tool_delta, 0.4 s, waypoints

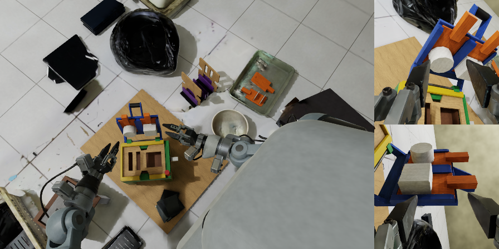R -78 899 279, -92 12 36, -6 -98 17, 62. L -261 869 212, 25 42 87, 84 -54 2, 42. Camera 1200, 0 95 31, 100 0 0

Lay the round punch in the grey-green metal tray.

R501594517497497505501 L513523531522503532499
